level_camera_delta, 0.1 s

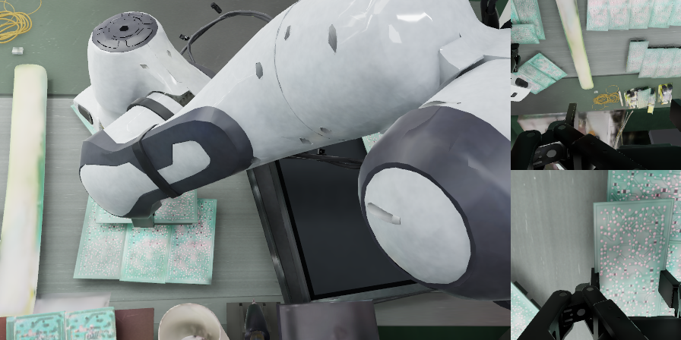R -105 821 498, 0 100 0, 3 0 -100, 57. L -357 441 340, -2 87 50, -100 -1 -3, 88. Camera 852, 5 82 57, 100 -6 0

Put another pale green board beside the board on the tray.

R501481500500501500459
